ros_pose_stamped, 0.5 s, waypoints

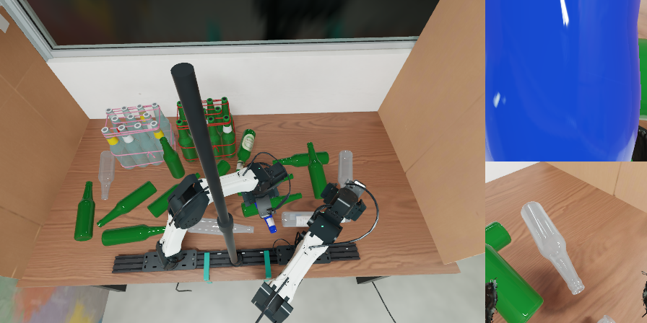R 162 -406 217, 65 -64 -41, -70 -72 1, 92. L 220 -103 93, 18 -6 -98, -25 96 -11, 90. Camera -200 -23 1008, 55 -1 -84, -4 -100 -1
right_pose: {position: {x: 0.1617, y: -0.4055, z: 0.2171}, orientation: {x: 0.779, y: -0.313, z: 0.502, w: 0.208}}
right_gripper: {position: 0.0924}
left_pose: {position: {x: 0.2201, y: -0.1031, z: 0.0927}, orientation: {x: -0.131, y: 0.987, z: -0.044, w: 0.083}}
left_gripper: {position: 0.0905}

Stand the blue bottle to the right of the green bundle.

right_pose: {position: {x: 0.1618, y: -0.4054, z: 0.2171}, orientation: {x: 0.779, y: -0.313, z: 0.502, w: 0.208}}
left_pose: {position: {x: 0.2204, y: -0.1024, z: 0.0911}, orientation: {x: -0.132, y: 0.987, z: -0.047, w: 0.082}}
left_gripper: {position: 0.0487}
